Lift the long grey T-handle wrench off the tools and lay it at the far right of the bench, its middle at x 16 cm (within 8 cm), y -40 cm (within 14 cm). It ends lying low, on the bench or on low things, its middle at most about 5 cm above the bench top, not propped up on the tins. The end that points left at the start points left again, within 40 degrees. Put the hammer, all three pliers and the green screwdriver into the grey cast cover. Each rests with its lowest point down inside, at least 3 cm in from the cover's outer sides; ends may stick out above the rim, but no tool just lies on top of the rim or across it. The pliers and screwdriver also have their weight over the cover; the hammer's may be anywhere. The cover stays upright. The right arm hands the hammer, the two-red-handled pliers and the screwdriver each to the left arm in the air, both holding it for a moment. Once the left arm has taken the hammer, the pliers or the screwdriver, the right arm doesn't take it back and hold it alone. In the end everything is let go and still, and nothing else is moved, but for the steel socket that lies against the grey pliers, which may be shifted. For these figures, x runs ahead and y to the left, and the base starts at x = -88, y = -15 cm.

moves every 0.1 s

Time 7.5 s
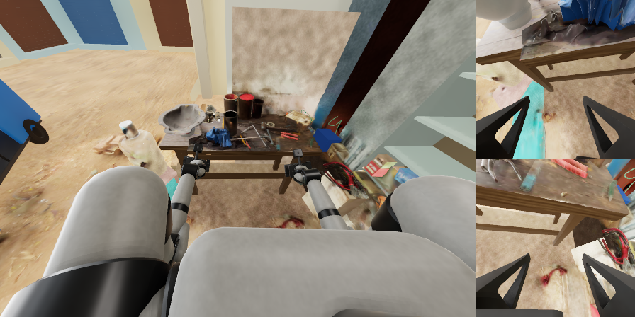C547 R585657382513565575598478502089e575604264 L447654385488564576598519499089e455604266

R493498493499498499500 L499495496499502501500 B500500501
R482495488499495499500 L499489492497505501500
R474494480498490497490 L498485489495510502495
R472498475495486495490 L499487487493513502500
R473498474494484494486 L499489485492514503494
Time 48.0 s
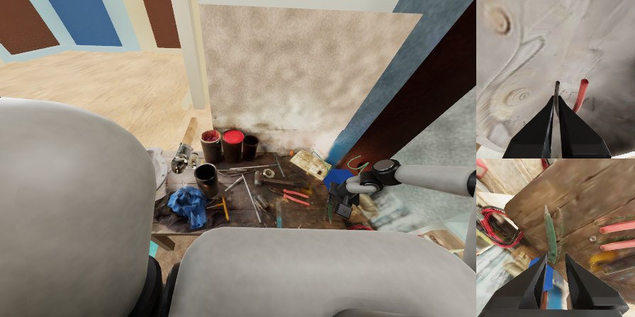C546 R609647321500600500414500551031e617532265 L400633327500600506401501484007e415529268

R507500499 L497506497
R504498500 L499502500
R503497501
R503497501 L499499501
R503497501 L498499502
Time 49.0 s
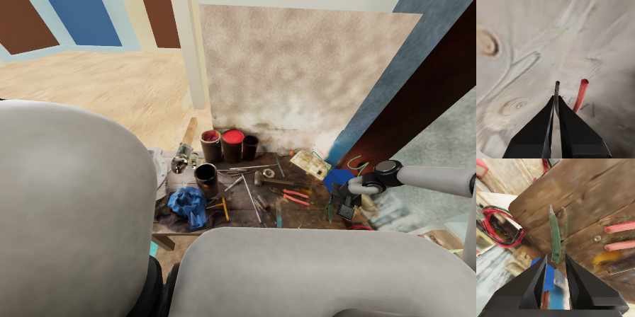C546 R611647320500600500414500551031e618532265 L400635325500600504401500484007e415530268

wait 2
L500501501
L500502500
L500504500
L500505499
L500506500
L500505500
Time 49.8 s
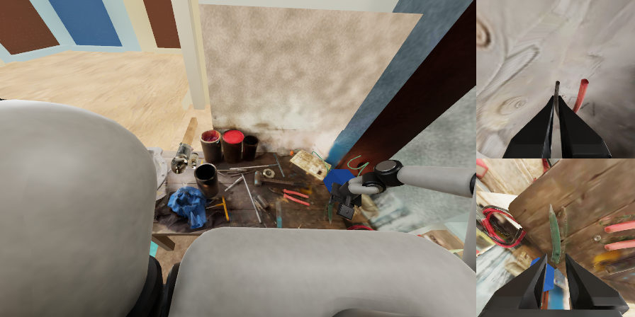C546 R611647320500600500414500551031e618532265 L400636326499600505401500484007e415530268

L500506500
L500506499
L500506499
L500506499
L500507499
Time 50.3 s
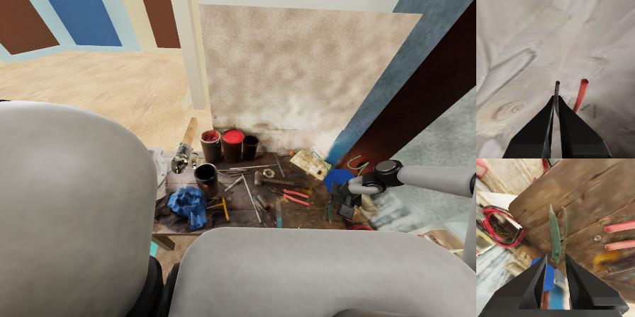C546 R611647320500600500414500551031e618532265 L400637327499600505401500484007e415531269

L500500500
L500500500
hold
L501502498
L500500499500500500515
L500498498500500500515
L500499498500500500513
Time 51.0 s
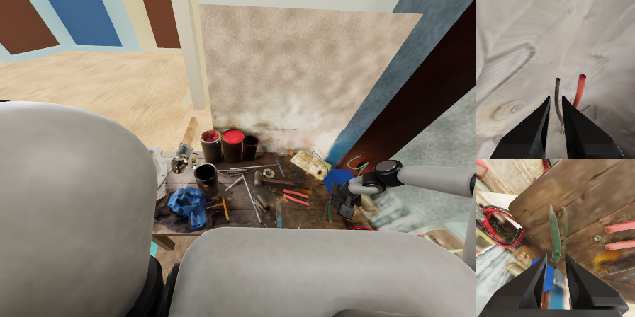C546 R611647320500600500414500551031e618532265 L399637327499600505401500484020e415531269

L500500498
L500501497
L500501497
L500501497
L500500499
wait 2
L501489499
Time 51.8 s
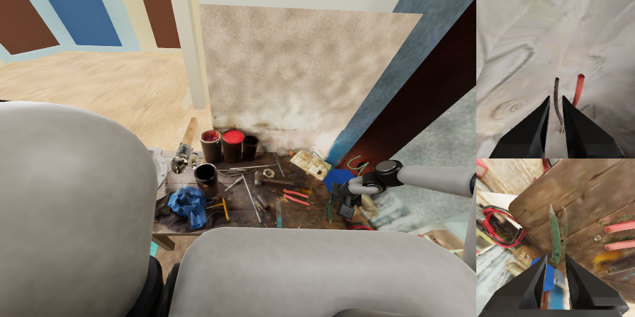C546 R611647320500600500414500551031e618532265 L399637326499600505401500484020e415530268

L501478499
L501460500500499500500
L502451498
L512454497499497500500
L519461495499497501500
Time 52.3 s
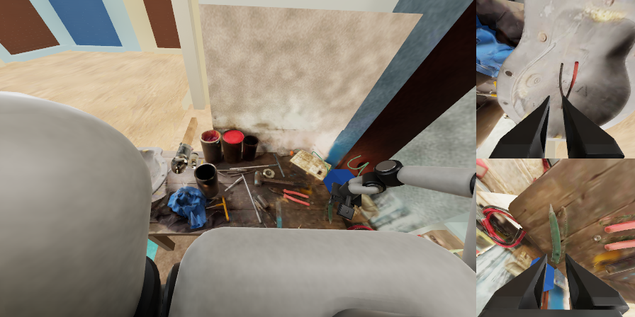C546 R611647320500600500414500551031e618532265 L404618326499600505402500481020e415520262

L528476491499498500500
L529484491500498500500
L530492490499497500500
L532496492
L533499493500498500500
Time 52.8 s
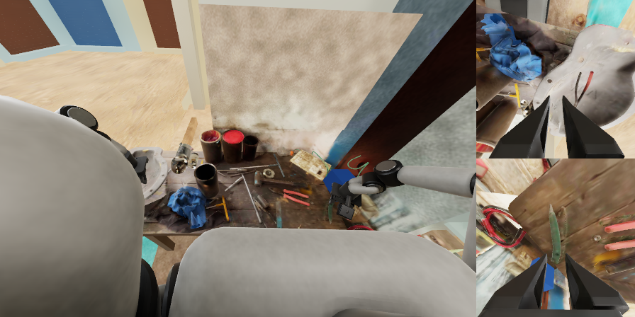C546 R611647320500600500414500551031e618532265 L420612322500600504403501478020e416513255

L533501492500498500500
L532501491500497501500
L533501491
L533501492499498500500
L533502492499497500500
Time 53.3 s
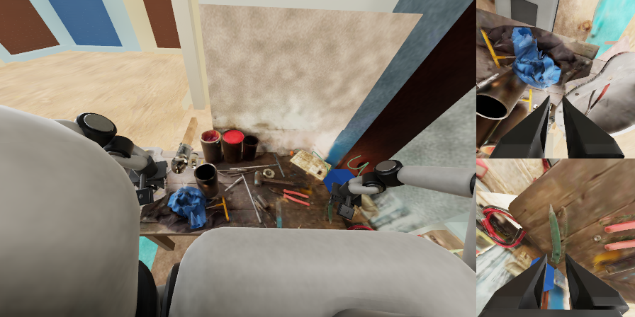C546 R611647320500600500414500551031e618532265 L437613317499600503404500473020e416512252

L534503492
L535503491500498499500
L534502492
L535502491499498500500
L535502492
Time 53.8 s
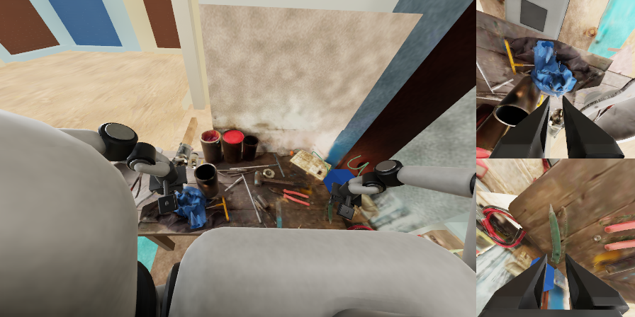C546 R611647320500600500414500551031e618532265 L453614313499600503405500469020e417512252

L537503492499499500500
L537503493499498500500
L538504493
L538505494499499499500
L538506493499499499500
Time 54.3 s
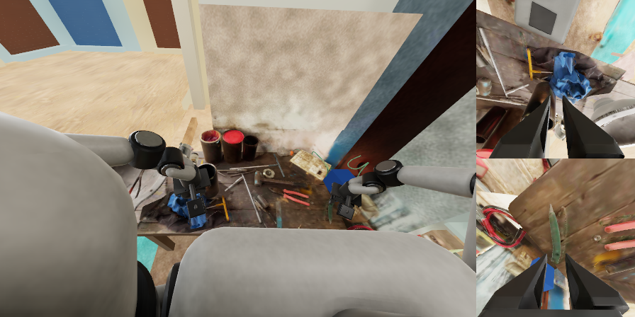C546 R611647320500600500414500551031e618532265 L470614311499600504406500465020e417515258

L538506494499499499500
L539507493498499499500
L539507494498499499500
L539508494498499500500
L539508495498499500500
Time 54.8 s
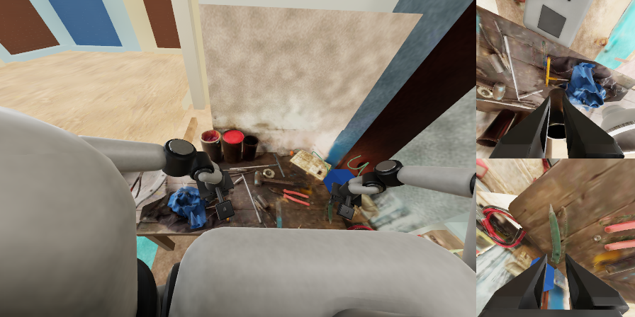C546 R611647320500600500414500551031e618532265 L488617311499600504408500460020e420522269

L540508495498499499500
L540508496
L540508497498499499500e520515534
L539508498e523515534
L537508500500499500500
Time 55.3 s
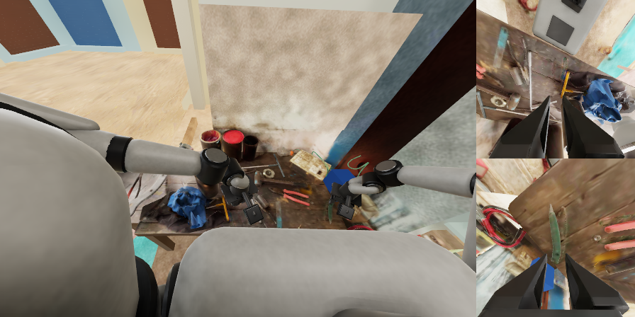C546 R611647320500600500414500551031e618532265 L507620309500600501409500457020e428531284

L539506502
L539507500499499499500
L539509500
L539509500499498499500
L538513499
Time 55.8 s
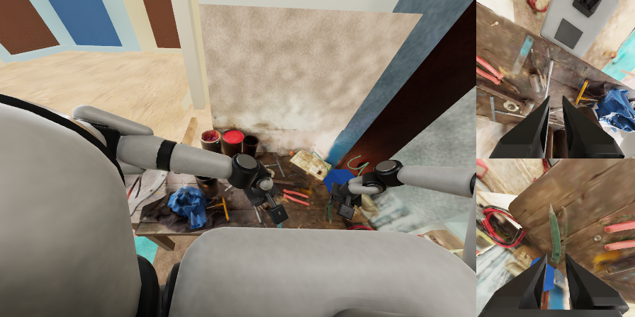C546 R611647320500600500414500551031e617532265 L524624310500600501411501454020e440541296

L537515499499499499500
L533520499499499500500
L531523499500498500500e531523512
L525526499
L518525497
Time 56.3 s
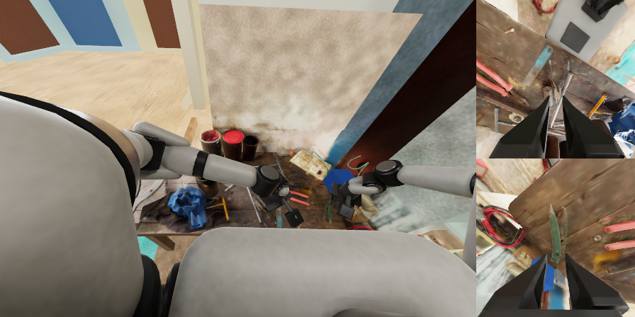C546 R611647320500600500414500551031e617532265 L537634310499600501413500451020e453551302

L513521497
L508512498
L506511498500500499500
L505512499
L505513498
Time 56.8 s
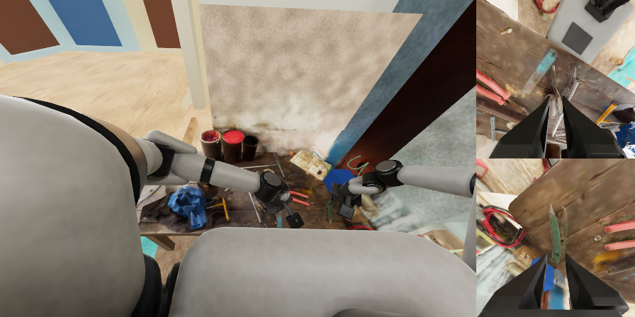C546 R611647320500600500414500551031e617532265 L539641310500600500413500450020e456556302

L505511498
L505509499
L504509498
L504509498
L504509499
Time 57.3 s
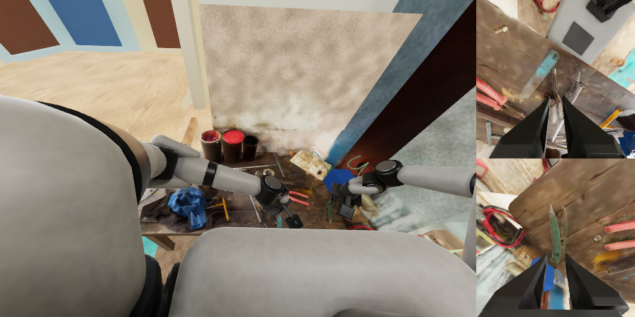C546 R611647320500600500414500551031e617532265 L539645310500600501414500449020e457559302

L503506498
L503503497
L504501498
L504501498
L504501498
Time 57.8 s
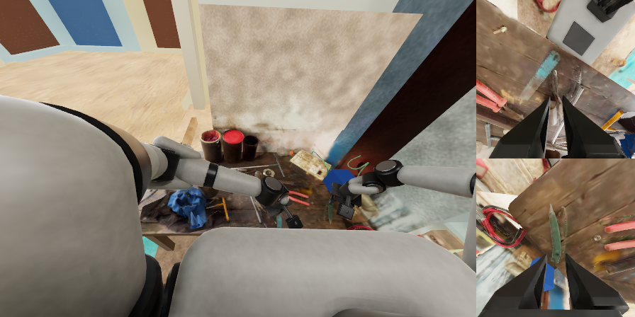C546 R611647320500600500414500551031e617532265 L540645310500600501414500450020e458559302

L502501499
hold
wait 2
L500503499
L500506499
L500508499
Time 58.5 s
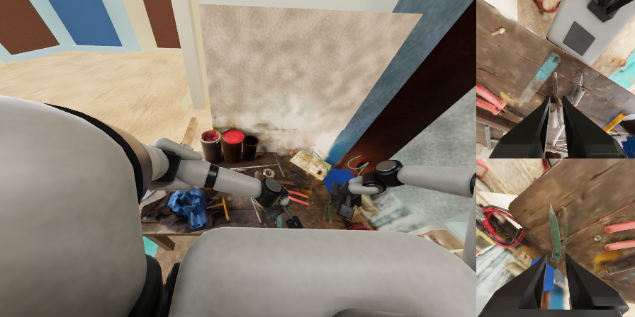C546 R611647320500600500414500551031e617532265 L540647310500600501413500450020e458560301

L501508499499501500500
L501508499
L501507499
L501506500
L501505499
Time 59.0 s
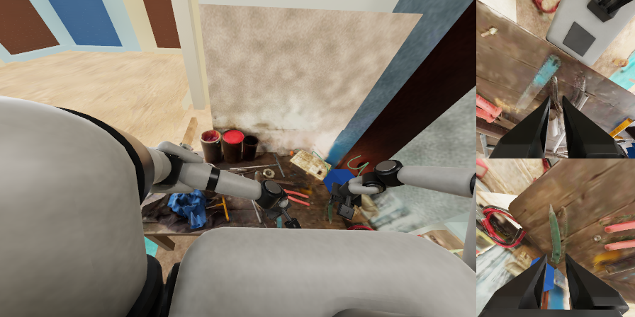C546 R611647320500600500414500551031e617532265 L540651309500600500413500451020e459562301

L500505500
L500505500
L500504500
L500503500
L501502499
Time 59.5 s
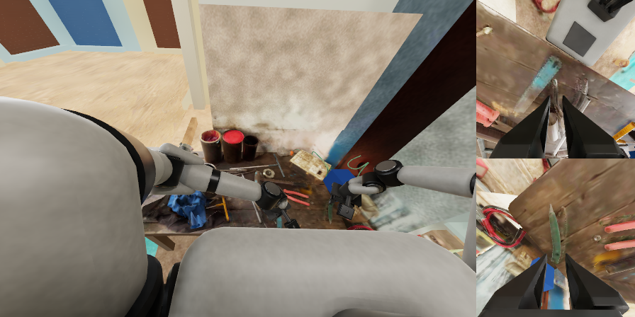C546 R611647320500600500414500551031e617532265 L540653309500600500413500451020e460563301

L500502500
L500502500
L500502500
L500501500500500500480
L500500500500501500480
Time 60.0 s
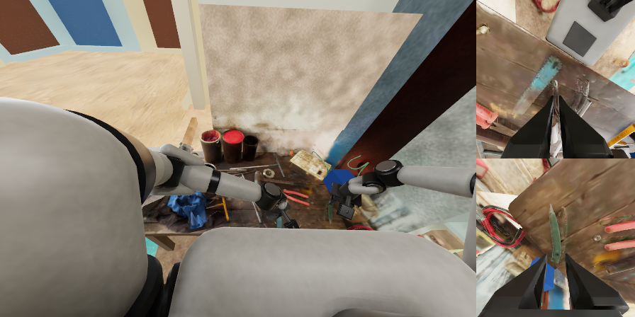C546 R611647320500600500414500551031e617532265 L540653309500600500413500451009e460564301

L500500500500501500491
L500500501500500500493
L500500501501500500493
L500500501501500500493
L500488501
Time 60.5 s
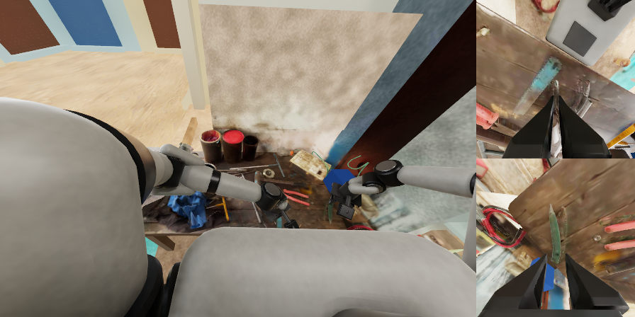C546 R611647320500600500414500551031e617532265 L541653309500600500412500452008e459563301

L500477500
L497460500
L493450503
L483445506501500501493
L474445506501502501493
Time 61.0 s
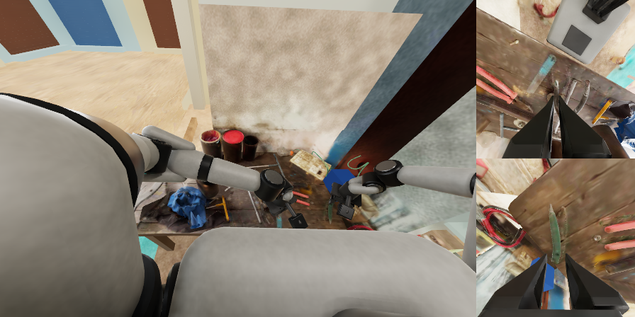C546 R611647320500600500414500551031e617532265 L538633307501600500411501454008e453552302

L466458505
L464468505501501501493
L463477503501501501493
L465480503501501501493
L465482504501501501493
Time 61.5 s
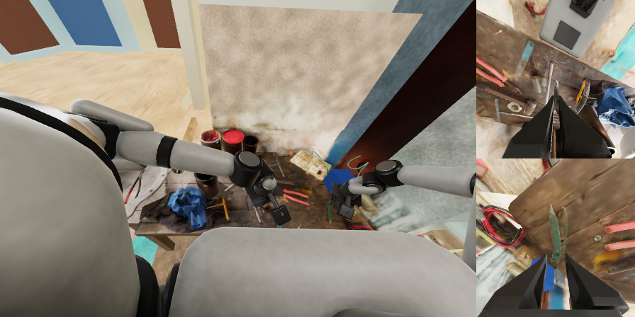C546 R611647320500600500414500551031e618532265 L522620308499600500409499458008e438536295

L466483503
L465483503501501500493
L464483504e479466470
L464483504501501500493e482465468
L463484504
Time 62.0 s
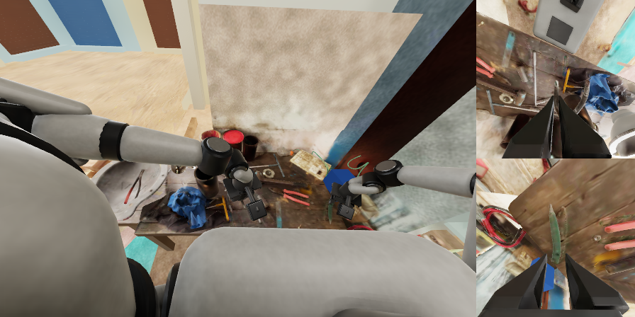C546 R611647320500600500414500551031e618532265 L505613309499600501408500462008e427523282

L464487502501501500493
L463489502
L463490504501501500493
L463491505e494478469
L462493507501501501493e497481472
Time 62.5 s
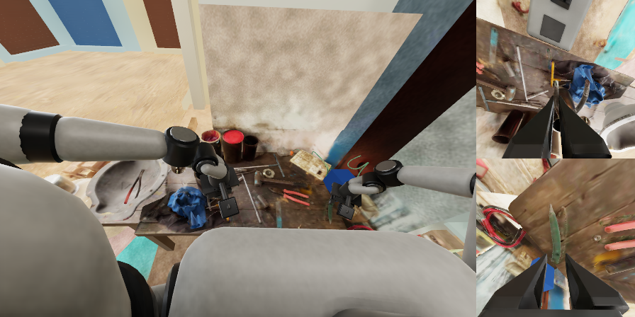C546 R611647320500600500414500551031e618532265 L488609308500600501406500466008e421514267

L460494509502500501493
L463495510502501500493
L462496510
L462497511502501501493
L463497512
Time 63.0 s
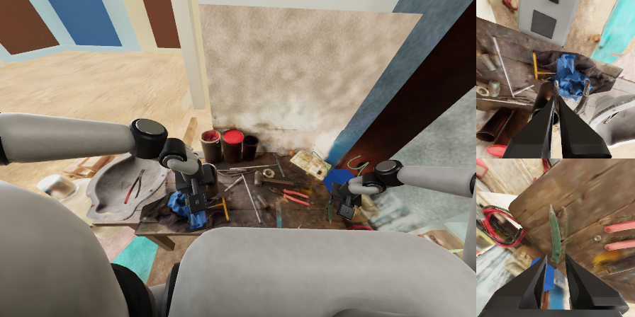C546 R611647320500600500414500551031e618532265 L470609311500600501405500469008e419510257

L463498511502501500493
L462499511502501500493
L462500510502501501493
L463499509501501501493
L464500508501501500493
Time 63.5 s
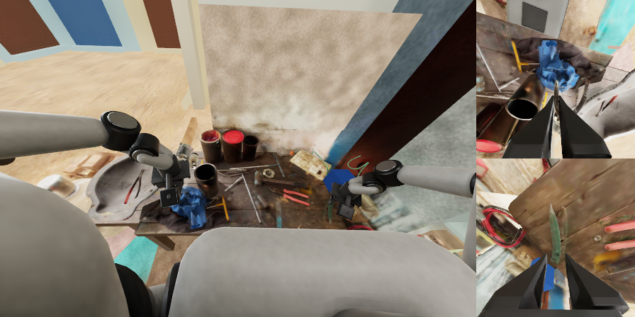C546 R611647320500600500414500551031e618532265 L453609316499600503404500473008e419509253

L463500509501501500493
L463500508501502500493
L463500509
L464500508501501501493
L463500508501501501493
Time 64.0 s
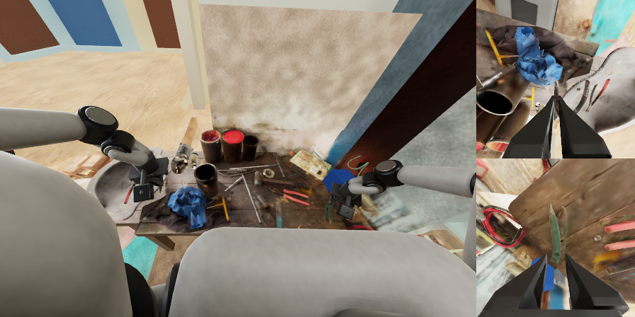C546 R611647320500600500414500551031e618532265 L435610319499600503403500476008e418510254

L464500508501502500493
L463501509
L466503508501501500493
L467505508501502500493
L469509509501503500493
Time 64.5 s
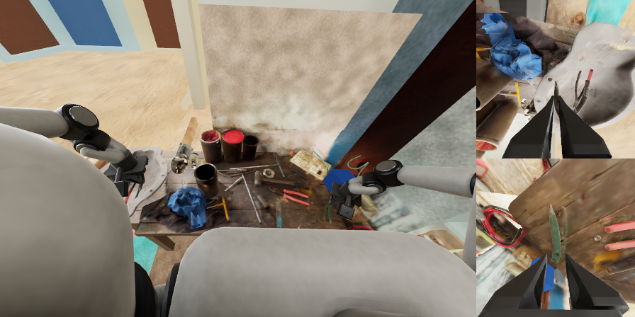C546 R611647320500600500414500551031e618532265 L416611323499600505402500479008e417512257

L470513510
L475520510500502500493
L479524510
L487527509501502500493
L493525507
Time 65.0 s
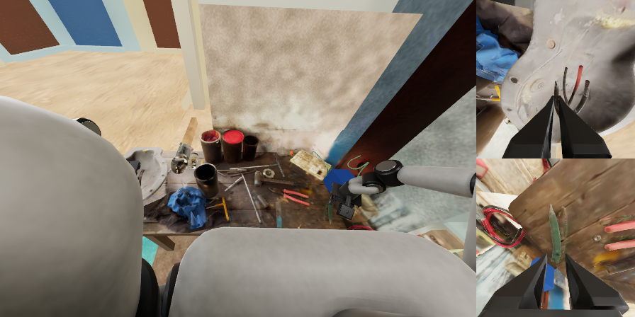C546 R611647320500600500414500551031e618532265 L405622326498600504402499482008e417519264

L496521508
L498510508
L499508507
L499509506
L498508508
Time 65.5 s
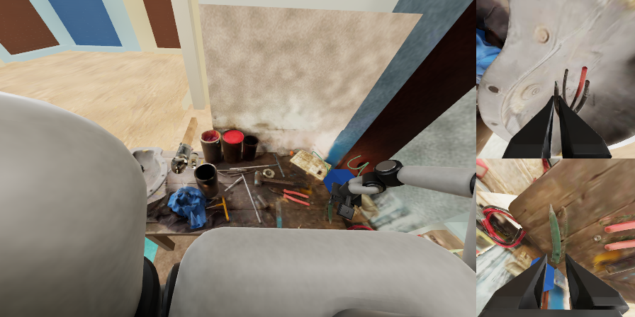C546 R611647320500600500414500551031e618532265 L404629327498600504402499483008e417524268

L500508505
L500506506
L499505507
L498505507
L499505507
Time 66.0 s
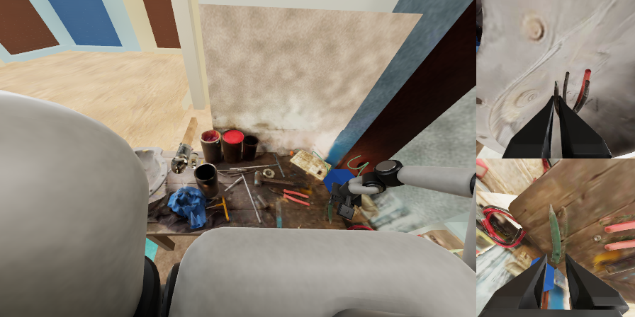C546 R611647320500600500414500551031e618532265 L403633327498600504401499483008e417527270

L500503506e497507500
L500500506e497505499
L499499502
L496500498
L496498499
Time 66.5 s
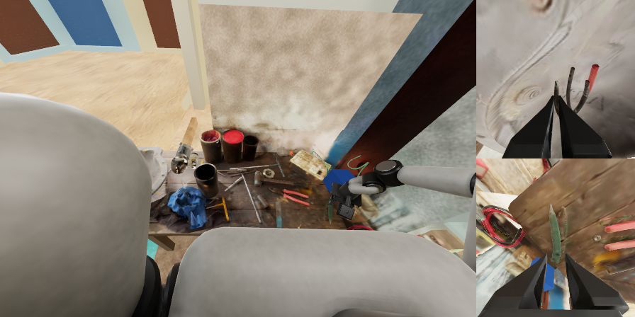C546 R611647320500600500414500551031e618532265 L404634330500600506402501483008e417528270

L496498499
L497499499
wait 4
L500501500
L500503500
L500504501
L500505500
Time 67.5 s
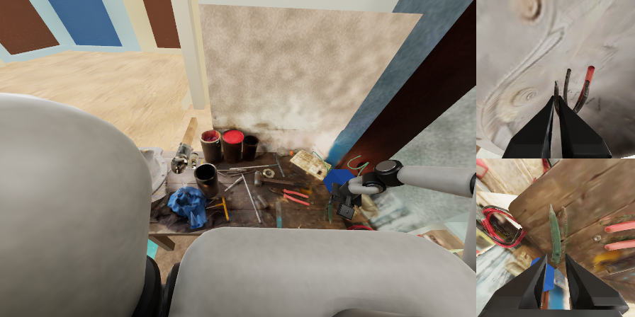C546 R611647320500600500414500551031e618532265 L403634329499600505402500483008e416528270

L501505500
L501505501
L502505502
L502505503
L502505503
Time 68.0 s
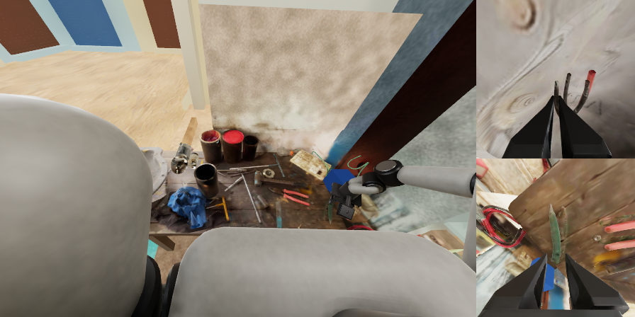C546 R611647320500600500414500551031e618532265 L403636328498600504402499483008e416529270

L501505503
L501505504
L502505504
L502505505
L502505504
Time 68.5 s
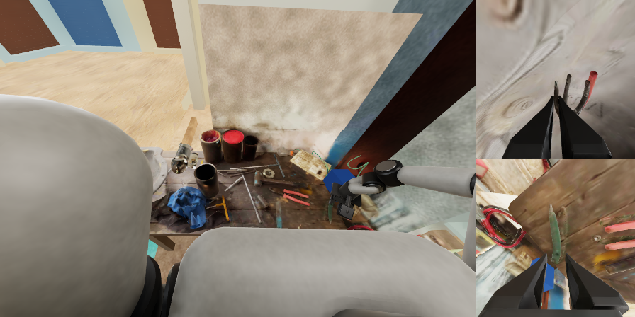C546 R611647320500600500414500551031e618532265 L403637328498600505402499483008e417530271

L500500500
L500500500
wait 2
L501499501500500500515
L501498501500500500515
L501498501500500500513
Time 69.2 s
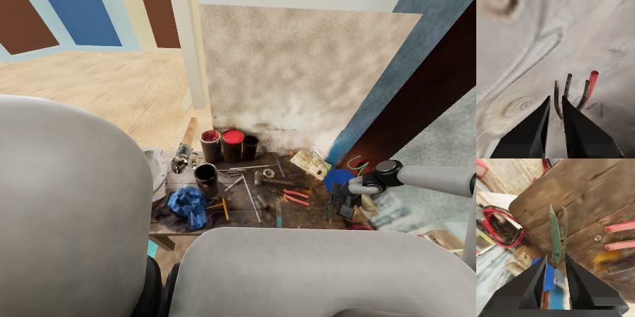C546 R611647320500600500414500551031e618532265 L403637329498600505402499483020e417530271

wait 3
R500503499
R499506499
R498507499500499500500
R499508498
R500509498500499500500
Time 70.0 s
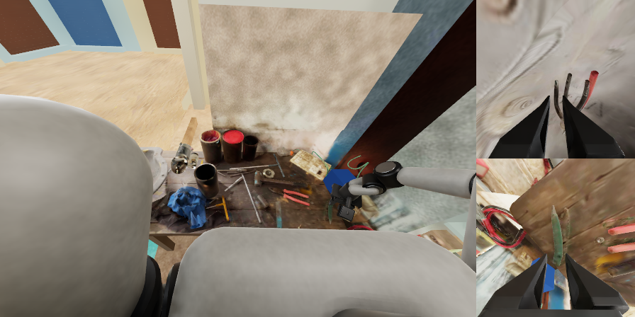C546 R611648319500600500414501551031e618533265 L403637329498600505402499483021e417530271

R499508499
R498508500
R498507502
R498508501
R498508501
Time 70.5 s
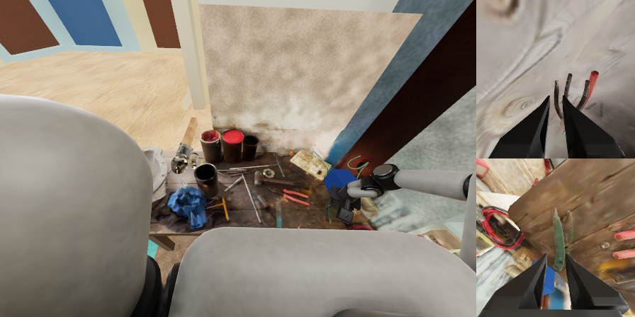C546 R611651319500600499414501550031e617534266 L403637328498600505402499483021e417530271

R498507501
R499506501
R499504501
R499504502
R499504502
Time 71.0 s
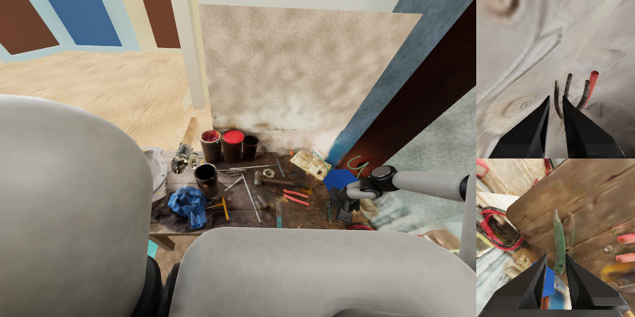C546 R611652318500600499414501550031e617535266 L403637328498600505402499483021e417530271

R498505502
R498505502
R498504503
R499504503
R499504503
